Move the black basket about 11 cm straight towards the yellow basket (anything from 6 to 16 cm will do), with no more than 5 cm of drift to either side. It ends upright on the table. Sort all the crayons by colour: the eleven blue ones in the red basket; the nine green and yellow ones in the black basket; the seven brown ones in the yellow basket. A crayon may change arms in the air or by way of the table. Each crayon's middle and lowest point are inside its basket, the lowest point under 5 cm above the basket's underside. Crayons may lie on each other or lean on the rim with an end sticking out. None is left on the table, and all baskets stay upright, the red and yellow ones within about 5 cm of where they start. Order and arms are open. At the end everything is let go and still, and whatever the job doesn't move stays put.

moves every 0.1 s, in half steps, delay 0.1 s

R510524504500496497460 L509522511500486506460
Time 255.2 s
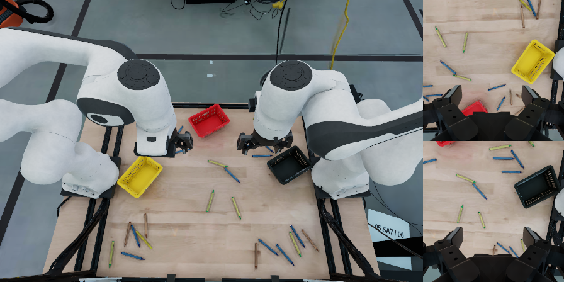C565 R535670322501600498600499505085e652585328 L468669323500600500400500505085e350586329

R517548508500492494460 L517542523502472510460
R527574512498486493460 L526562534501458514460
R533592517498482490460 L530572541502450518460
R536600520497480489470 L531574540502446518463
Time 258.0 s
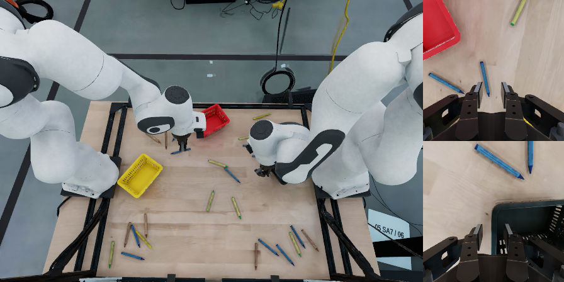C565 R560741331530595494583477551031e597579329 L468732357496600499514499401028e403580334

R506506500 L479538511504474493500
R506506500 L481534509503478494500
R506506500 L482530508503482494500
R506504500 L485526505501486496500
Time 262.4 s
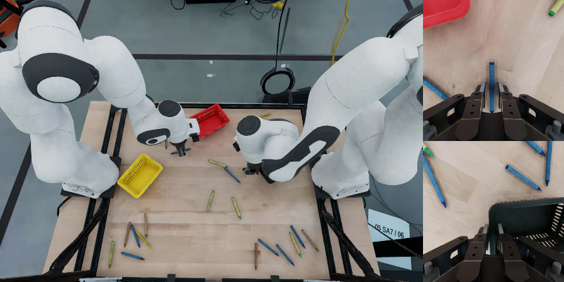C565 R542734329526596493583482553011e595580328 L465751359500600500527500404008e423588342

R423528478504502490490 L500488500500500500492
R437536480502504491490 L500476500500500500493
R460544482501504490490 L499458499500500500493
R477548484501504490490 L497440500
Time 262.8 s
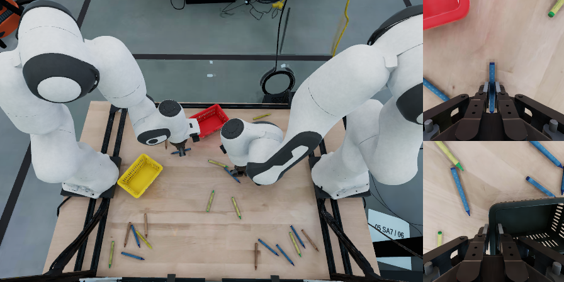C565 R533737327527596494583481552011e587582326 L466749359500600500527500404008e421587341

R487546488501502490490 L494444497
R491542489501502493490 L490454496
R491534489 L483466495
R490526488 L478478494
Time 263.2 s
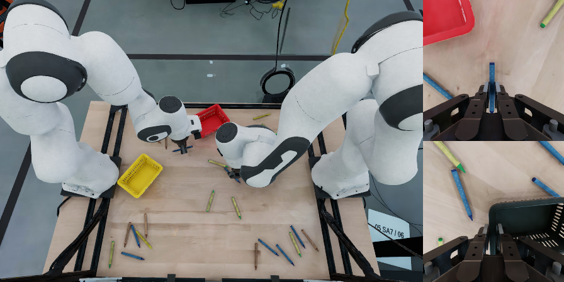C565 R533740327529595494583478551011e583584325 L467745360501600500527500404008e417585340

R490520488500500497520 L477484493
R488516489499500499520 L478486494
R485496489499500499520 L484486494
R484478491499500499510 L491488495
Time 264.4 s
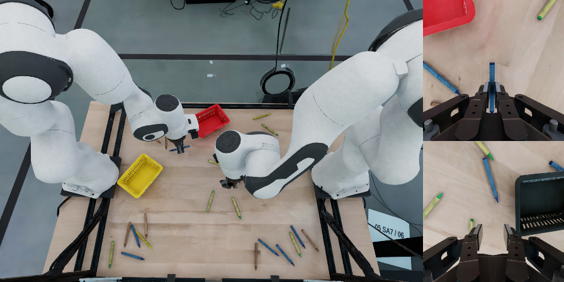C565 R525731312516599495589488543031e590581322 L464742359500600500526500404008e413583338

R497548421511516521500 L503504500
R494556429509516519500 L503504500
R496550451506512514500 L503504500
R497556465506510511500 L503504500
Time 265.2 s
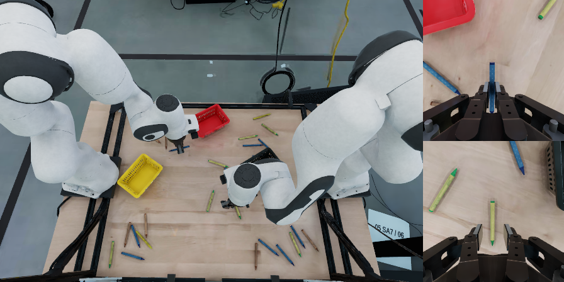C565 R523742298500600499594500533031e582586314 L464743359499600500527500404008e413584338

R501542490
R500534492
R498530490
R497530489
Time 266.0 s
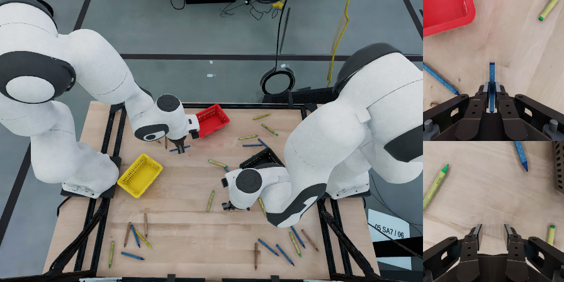C565 R523748298500600500594500534031e577589312 L465743359499600500527500404008e414584338

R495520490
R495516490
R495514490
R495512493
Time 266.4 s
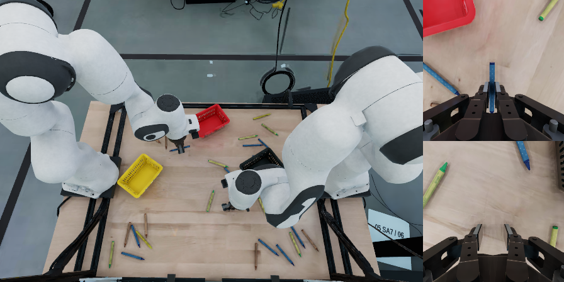C565 R523750297500600500594500533031e575590311 L465743359499600500527500404008e414584338

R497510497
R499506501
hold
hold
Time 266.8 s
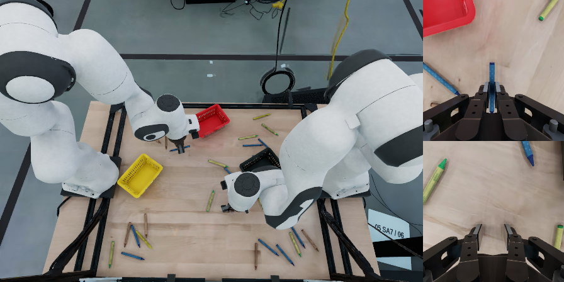C565 R523751297500600500595500533031e574591311 L465743359499600500527500404008e414584338

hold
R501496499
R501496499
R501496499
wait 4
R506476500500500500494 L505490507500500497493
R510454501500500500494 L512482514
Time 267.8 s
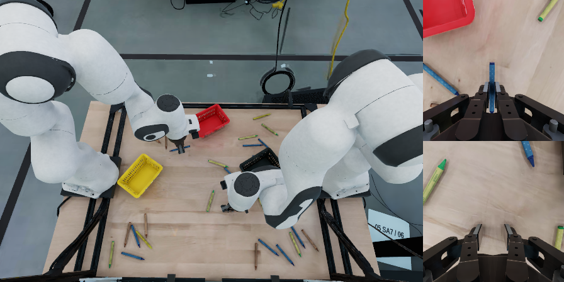C565 R523751296500600500594500533029e575590311 L465743359500600500527500404008e414584338

R537448507 L525464529503500494493
R569446514 L539446541504500493493
R599456520501502496500 L548432552504502493493
R614464523 L548424557504500493493
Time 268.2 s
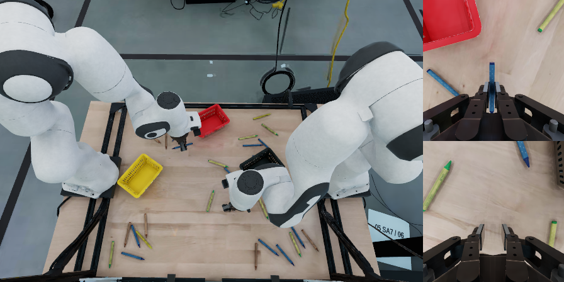C565 R526745297499600500595501533025e580587313 L470739363504600502527501404008e412583338

R619470525501504496500 L548430563504502496493
R616474525 L548438566504502496493
R600490521 L551456569504504496493
R584508518 L553474573504504496493
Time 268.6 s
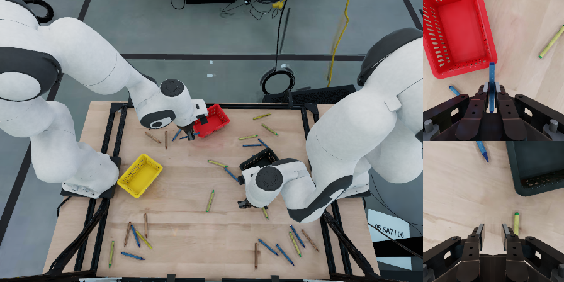C565 R542743299501600500595499531025e588583315 L479730372511599506529502404008e408582338

R559524513 L554488574504504496493
R536534508 L559498575503504497493
R517536508 L563508577503504497493
R507538510 L567512578503504494493
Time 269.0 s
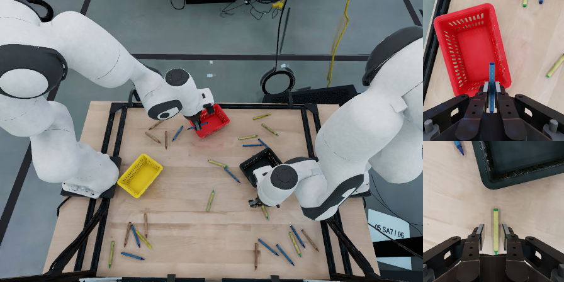C565 R548746299500600500595500532025e588583315 L486727381514599508528504404008e411583340

R505536510 L561536567503504494493
R503532508 L553558557503504494493
R500524506 L540582536
R497518506 L531598523500502497493
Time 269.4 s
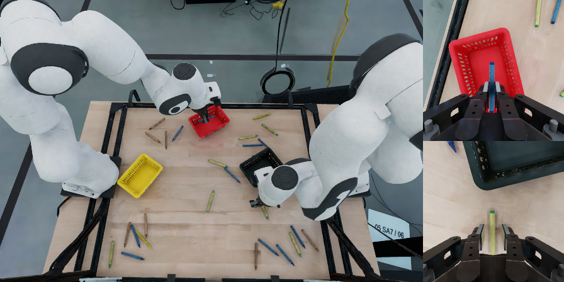C565 R549749300500600500595500531025e584585313 L493732389517598510528505404008e419587345

R496514504 L522592515
R496510504 L519580512
R497510506 L515552514500502500516
R497510506 L513528512500502500516
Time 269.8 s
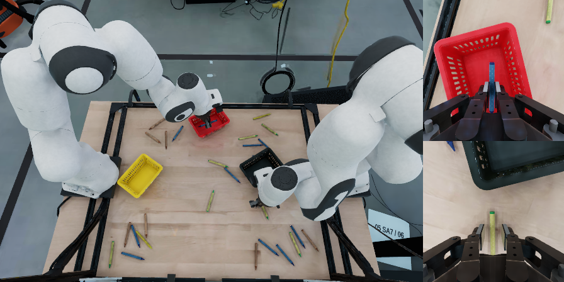C565 R549749300500600500595500531025e582586313 L495744390518598510528505404008e428593350

R497508506 L509490511501502499515
R499506504 L506464508501502499508
R497504503 L504434504500504500509
L501410499499506501509
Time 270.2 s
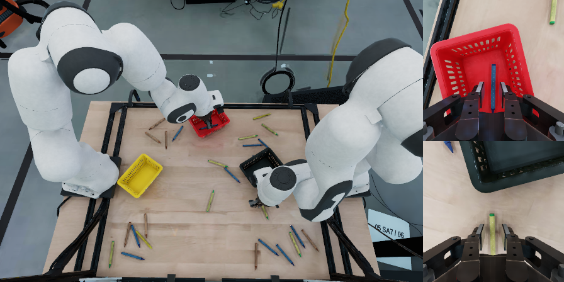C565 R548751301501600500595499531025e581586313 L497741391519598511528505404029e427593349

L519416482497510506507
L537430466496512507500
L557456452496514507500
L573478450495514509500
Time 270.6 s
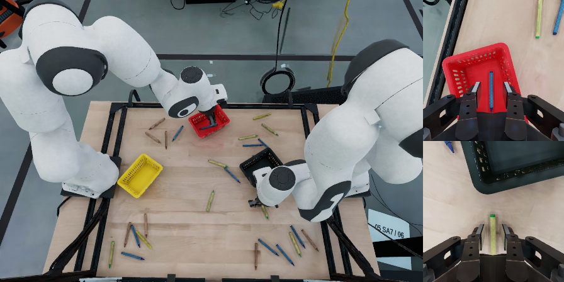C565 R548751301501600500595499531025e581587312 L502732388520598510524505403033e424590346

L580494454495512509500
L583504460496512510500
L585518464496512510500
L588528464496512510500
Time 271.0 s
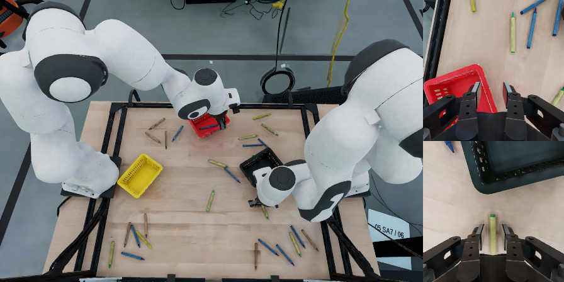C565 R548751301501600500595499531025e581587312 L513730380519598507518503402033e427591343

L589534462495512512500
L592536462495512512500
L592536462496512510500
L593536463496512510500
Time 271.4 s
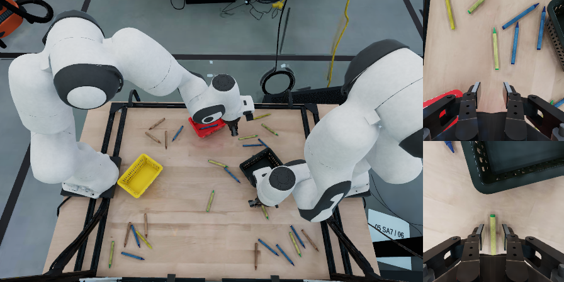C565 R548751301501600500595499531025e581587312 L527734373517599503511502401033e436597342

L592538462496512510500
L590536463498512509500
L568530476498508509500
L554538482499506507500
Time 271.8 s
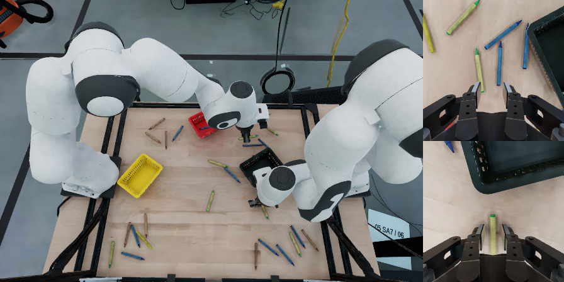C565 R548751301501600500595499531025e581587312 L537738368516599501506500400033e442603342

L542542487499506507500
L535544489499504507500
L527544492499504507500
L520540493499504507500
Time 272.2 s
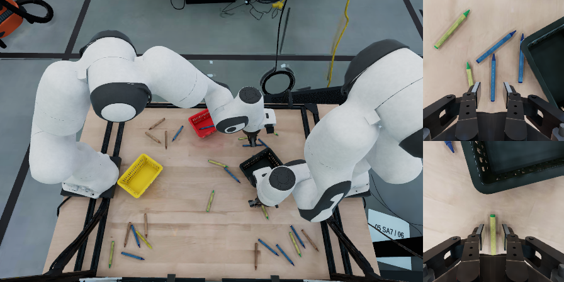C565 R548751301501600500595499531025e581587312 L542743366515599501505500400033e447608342

L514534497499502507500
L510526498500502506500
L508522500
L507522498
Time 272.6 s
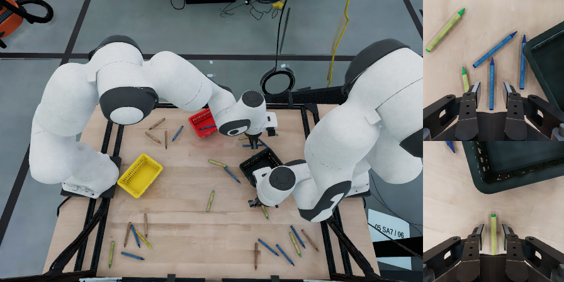C565 R548751301500600500595500531025e581586312 L544747366514599500505500400033e449611343

L507520498
R504500501 L507520498
R504500501 L507520498
L507516498
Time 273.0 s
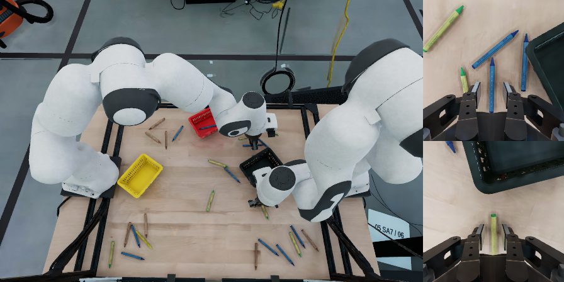C565 R548751301500600500595500531025e581586312 L544749366514599500505500400033e450613343

L507512498
L507510498
L507506498
L504506498
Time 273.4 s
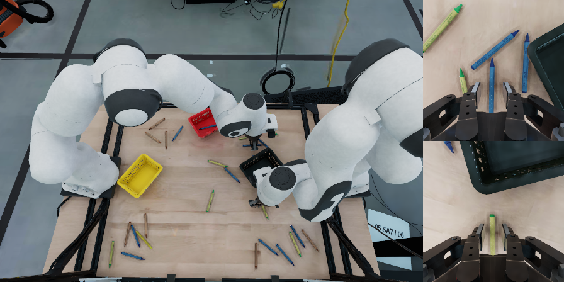C565 R548751301501600500595499531025e581586312 L544750366513599500504500400033e451614343

L503504500
hold
L497500503
L494498503
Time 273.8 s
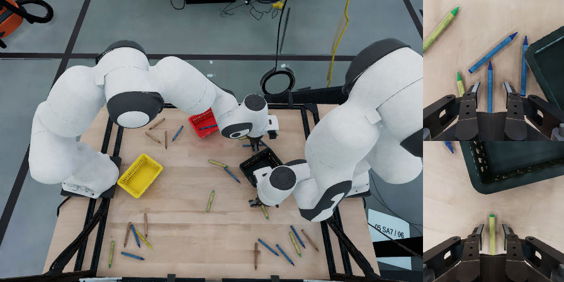C565 R548751301501600500595499531025e581586313 L545751366513599501504500400033e451614343

L496498502
hold
hold
hold
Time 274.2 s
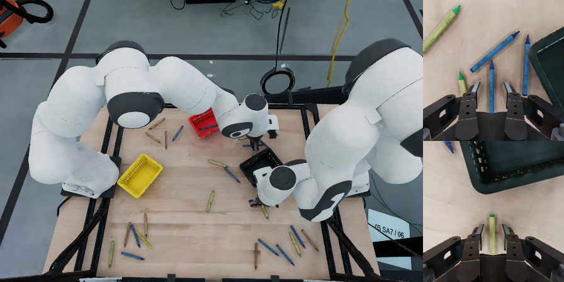C565 R548751301501600500595499531025e581586313 L545751366512599501504500400033e452615343

hold
R500500500500502500475 L499498499499500501467
R500500500500502500475 L499498499499500501467
R500500500500502500478 L500498500500500500470
R500500500500502500488 L500498500499500499479
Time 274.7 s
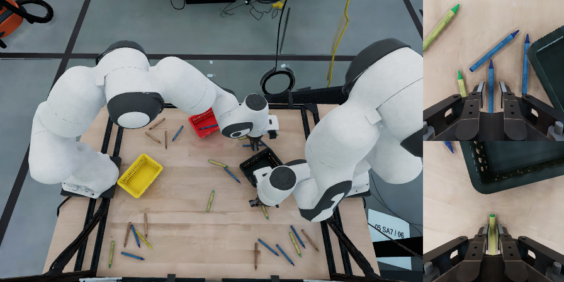C565 R548750301501600500595499531007e581586313 L545751366512599501504500400013e452615343

R500488500500502500493 L500498500499500499487
R500474500500502500493 L500498500500500500493
R500446500503508497493 L497486500500500500493
R503420500504516493493 L494476500500500500493
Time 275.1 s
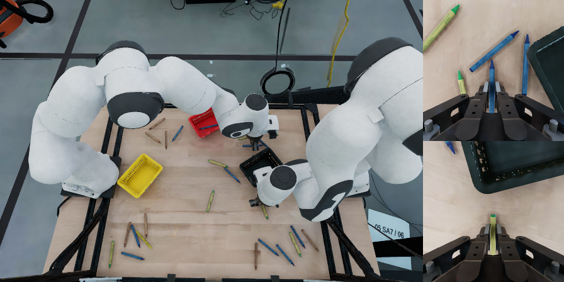C565 R548749301500600500596499530007e585584314 L545751366512599501504500400008e451614342

R503420497504516493493 L494472500
R507402493505524488493 L472450510499500501493
R510394498508532486493 L450430519497500506493
R508406521511536483493 L423426530498500509493
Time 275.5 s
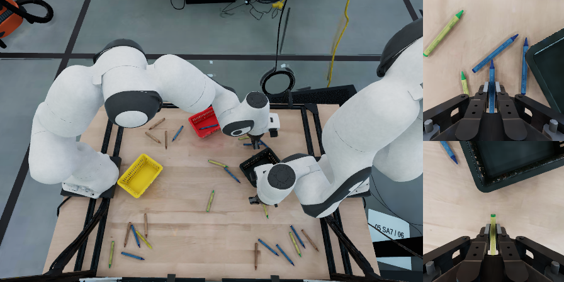C565 R549736301508600504598492515007e601579322 L544745368511599501505500400008e448610343

R497420538511536485493 L407426537496502510493
R491440551512532487493 L402436535495502512493
R489464566515530487493 L400444536493502510493
R489482574515530487493 L400448533493502510493
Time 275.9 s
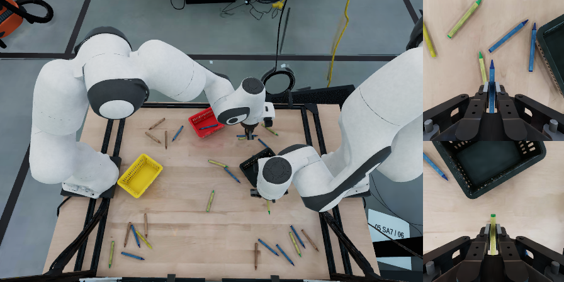C565 R550728305515599505599485500007e611577329 L534737374506600500505499400008e442604344

R488492576515530487493 L405452530493504510493
R487496580518530486493 L402460530493504510493
R485496581519530485493 L401466531493504510493
R482498579519528485493 L405472530493502510493
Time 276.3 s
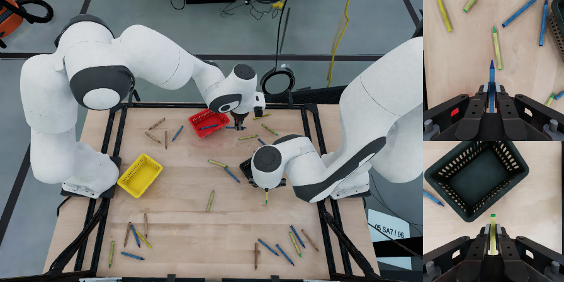C565 R550726316522597508596480482007e611577330 L521731381499600497505497400008e435597345

R482502581522528485493 L402482533495502509493
R481504586522528485493 L401488534495502509493
R483506587522526485493 L404492534495504509493
R483520587523528483493 L404506534495504509493
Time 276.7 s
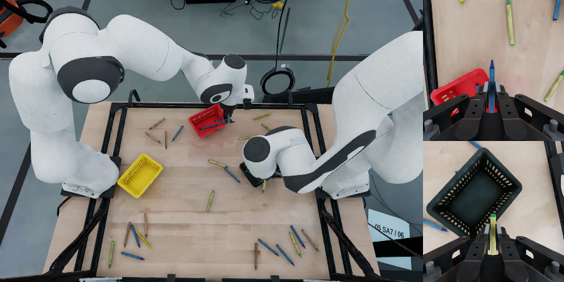C565 R549726324528595511592477468007e609577330 L510730386494600495506496400008e431595346

R484536586526530483493 L405516532496504510493
R483540574525526485493 L419520526496504507493
R486562557523520486493 L440544513496504507493
R485580540521516486493 L462566503497504506493
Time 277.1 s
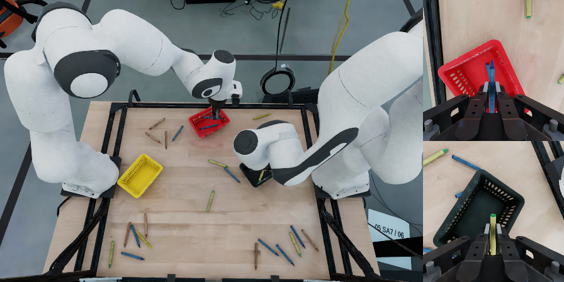C565 R549730332535593513585475453007e601579328 L498733391489599493506494400008e429594348

R483576530518512489493 L480564498
R483574522512506492493 L491568498
R481568515510502495493 L500564500
R481550509506502497514 L504546501501504496514
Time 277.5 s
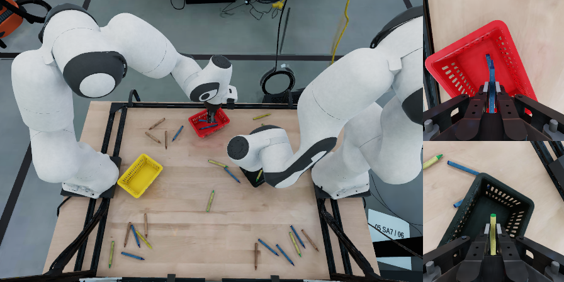C565 R549739335539591517582475448007e590582325 L494741391486599492506493400008e432596350

R482534508504502498511 L510530501501504496513
R478504504504502498510 L513496501501504493513
R475480501 L517468502501504493505
R457448491500498503508 L538436497501512490509
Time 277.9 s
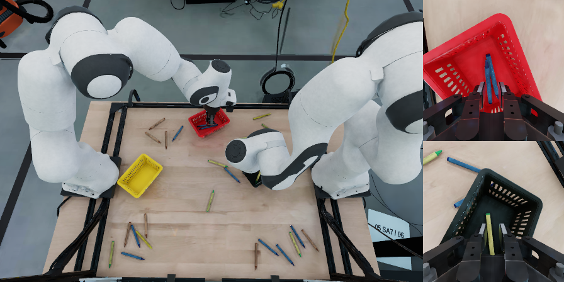C565 R548741335539590518581475447017e586583323 L494743391486599492506493400021e433597350

R445420480496496507510 L553410489501520490509
R428428466492492512507 L572424474500528492507
R420446457489490515500 L583446465500532492500
R420470454488490513500 L589476462500534494500
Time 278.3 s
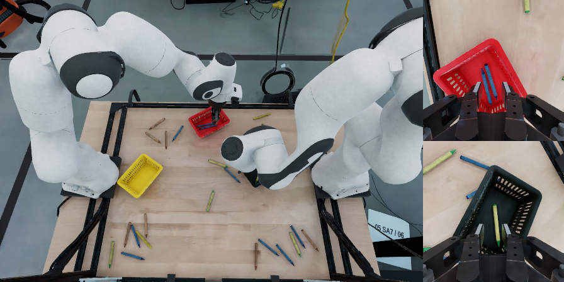C565 R538731331532594515584480450027e591581324 L505731388491599494494493400030e431595348

R421494452489488512500 L590498463500536494500
R416508453489486512500 L592508468500538494500
R413520453489486515500 L594514472501538496500
R409530454489486515500 L597522475501538496500
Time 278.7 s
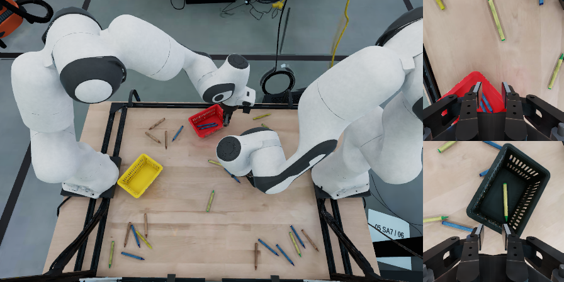C565 R528730323523597511588484455027e591581323 L518730382493600495478494403030e435597346

R407538456489486515500 L599528474501538496500
R409542457491486516500 L601532473501538496500
R406544457491486516500 L601536473503538494500
R406544457491486516500 L601538473503538494500
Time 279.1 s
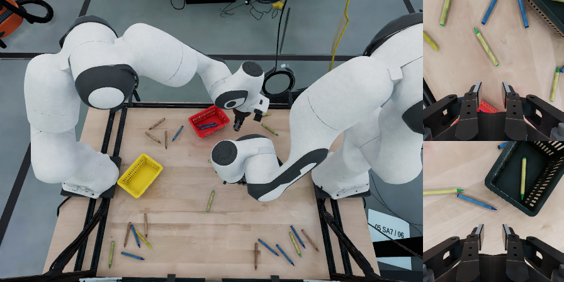C565 R518732317514599507591489460027e587583321 L529732378496600496463495407030e440602346

R407544456491486516500 L599540474503538494500
R408546459492486514500 L602540474504536496500
R409548460493486513500 L602542474504536496500
R415548466495488512500 L598540476503532497500
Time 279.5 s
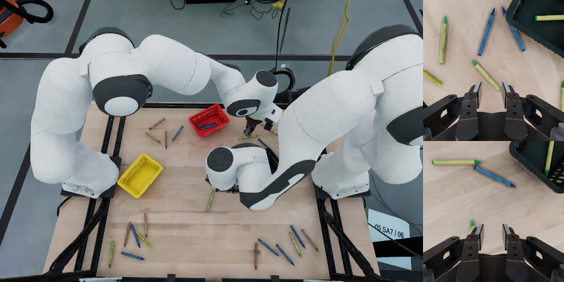C565 R507735309505600502594496465027e580586318 L542736373498600499448498414030e447610346

R430556476496490510500 L584548479503528497500
R444560484496492507500 L566552487501522499500
R457562493499492504500 L552554493501518499500
R469558499499494501500 L535552497500512500500
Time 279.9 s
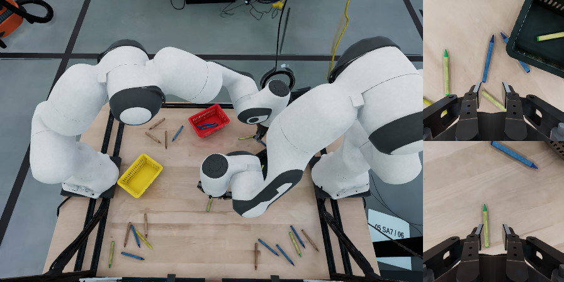C565 R500741305500600500595500468027e573590315 L552742369499600500439499421030e453618345

R475552501 L526546502500508500500
R477546501 L517540502500506500500
R479538502 L514530502501506499500
R479536502 L511528502
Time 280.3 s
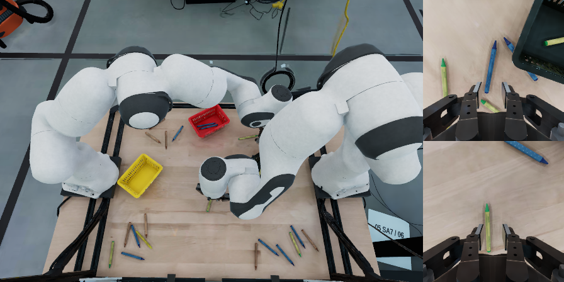C565 R500745305500600500595500468027e570593315 L553746369499600499438499422030e455622346

R482536502 L511526502
R482534502 L513526501
R482534502 L513526501
R482534502 L513526501
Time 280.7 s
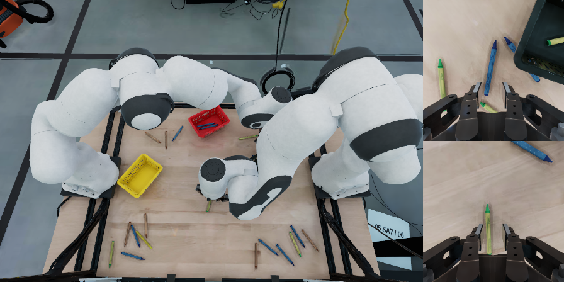C565 R499747305500600500595500468027e568594314 L553748369498600499438498422030e456623346

R482530502 L513524501
R485528502 L513520501501504496500
R485524502 L514516502501504496500
R485522502 L514512502501504496500
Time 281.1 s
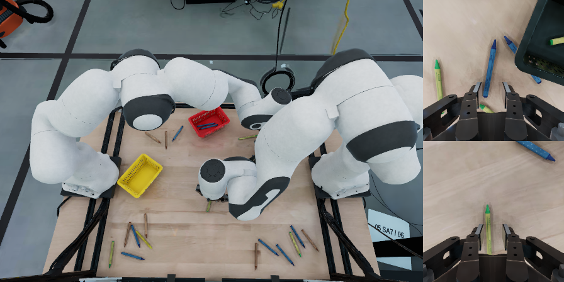C565 R499748305500600500595500468027e567595314 L553749369498600499438498422030e456624346

R483520504 L514512502501504496500
R483520504 L513512501501504496500
R486520503 L511512502501504496500
R490516502 L508510500
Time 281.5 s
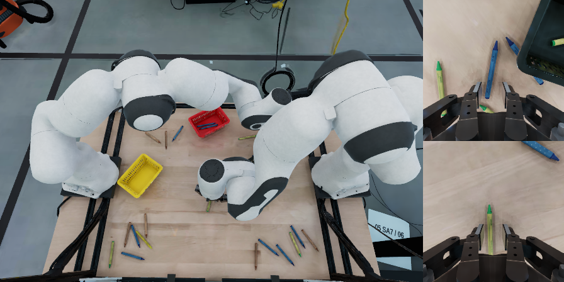C565 R498749306500600500595500469027e566596314 L554750370499600500437499422030e457625346

R494510500 L506506500
R497502497
hold
R501494499 L499496501
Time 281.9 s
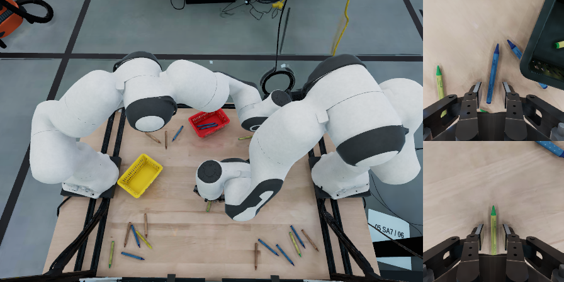C565 R497751306500600500595500470027e564598313 L555751369500600500436500423030e457626346

R503494500 L499496501
R504494501 L496498502
R504494501 L496498502
R504494501
R504494501
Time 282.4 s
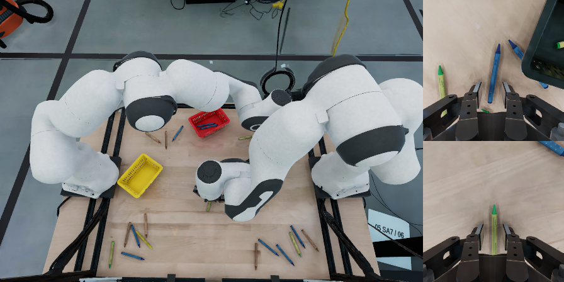C565 R497751305500600500595500470027e564598313 L555751370500600500436500423030e457626346

R504494501 L497498497
R504494501 L497498497
R504496501 L497498497
R504496501
R507498501
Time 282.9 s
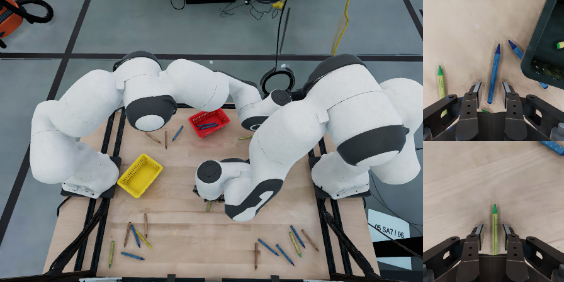C565 R496751305500600500595500470027e564597314 L555751370500600500436500423030e457626347

R507498501
R506500503
R504500501
hold
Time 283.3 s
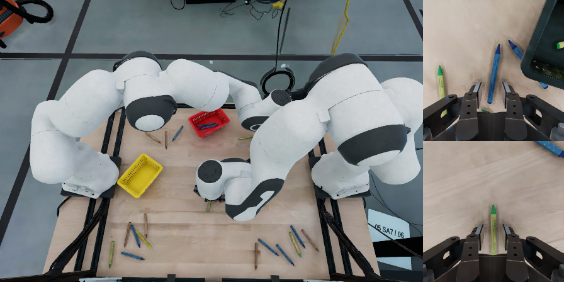C565 R497751306500600500595500470027e565597314 L555751370500600500436500423030e457626347

hold
hold
hold
R500500500500500500473 L497498500500500500470
R500500500500500500473 L497498500500500500470
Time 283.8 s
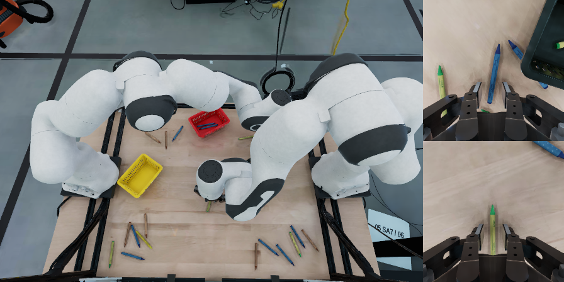C565 R497751306500600500595500470023e565597314 L555751369500600500436500423027e457626347

R500500500500500500476 L497498500500500500473
R500500500500500500487 L497498500500500500482
R500486500500500500493 L497486500500500500490
R501472501500500500493 L499474501500500500493
